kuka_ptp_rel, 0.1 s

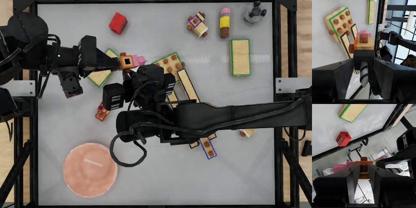R joints 5 117 95 -26 45 77, 79 70 195, 67 52 -53, -22 82 53, 13. L joints 27 69 45 -11 23 102, 100 108 216, -2 -85 -52, 5 -52 85, 30. Camera -5 -6 716, 1 1 -100, -1 -100 -1

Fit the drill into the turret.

R: GRIP(0.0)
L: PTP_REL {A1 0.06, A2 -0.17, A3 -1.16, A4 2.08, A5 -0.24, A6 -0.20}
L: GRIP(0.0)
